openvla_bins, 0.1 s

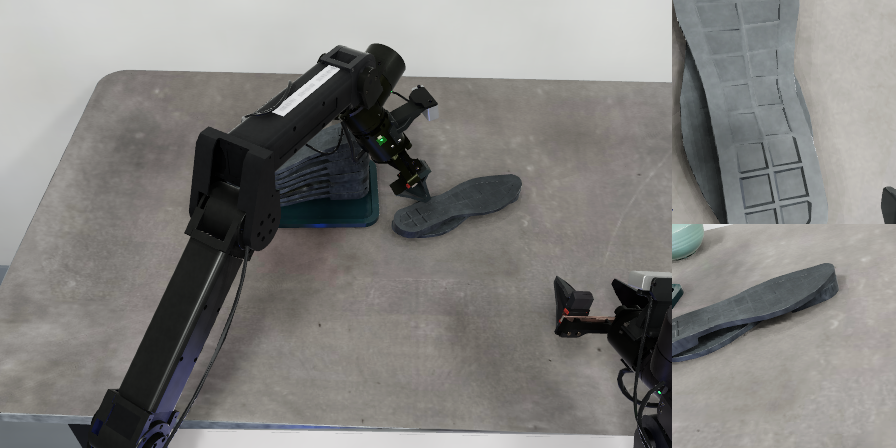R 330 82 889, -25 -50 83, 94 7 32, 88. L 120 -64 1047, 52 56 64, 28 60 -75, 74. Camera 822, 0 -68 -73

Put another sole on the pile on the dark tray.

128 128 128 128 128 128 255 132 132 134 129 128 128 214
